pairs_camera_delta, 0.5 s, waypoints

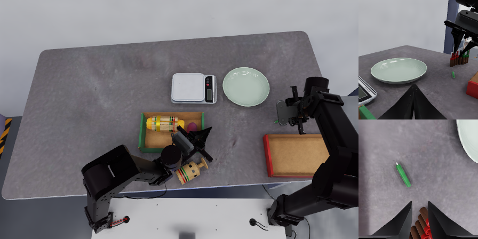R 422 -28 852, 7 6 100, -12 -99 7, 17. L 108 37 795, 74 -63 22, 67 66 -33, 0. Camera 878, -5 -41 -91

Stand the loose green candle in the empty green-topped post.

R: position x=-16 y=+20 z=+31 rotation rx=-16.2 ry=+8.2 rz=-26.3 grip=+2 | L: position x=+0 y=+0 z=+0 rotation rx=+0.0 ry=+0.0 rz=+0.0
